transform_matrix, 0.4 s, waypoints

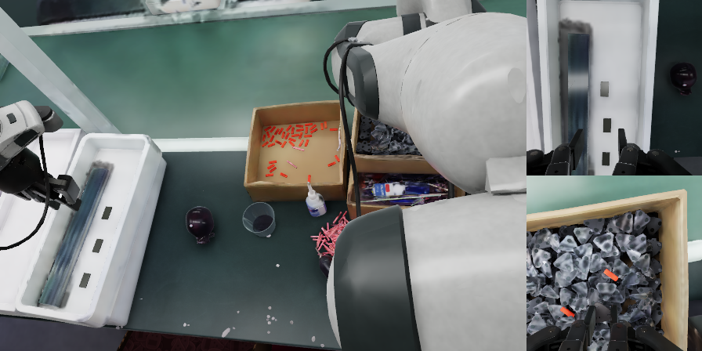R 654 -242 122, 0 -2 -100, -20 -98 2, 20. L 436 376 219, 0 0 -100, -5 -100 0, 40. Camera 153 -195 866, 45 28 -85, 13 -96 -25
right matrix: 0.981 -0.196 0.003 0.654 -0.196 -0.980 -0.022 -0.242 0.008 0.021 -1.000 0.122; gripper: 0.020
left matrix: 0.999 -0.047 0.003 0.436 -0.047 -0.999 0.002 0.376 0.003 -0.002 -1.000 0.219; gripper: 0.040

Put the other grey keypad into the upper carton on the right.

right matrix: 0.983 -0.183 0.006 0.648 -0.183 -0.983 0.001 -0.242 0.006 -0.003 -1.000 0.121; gripper: 0.035
left matrix: 0.999 -0.037 0.000 0.435 -0.037 -0.999 0.003 0.376 0.000 -0.003 -1.000 0.219
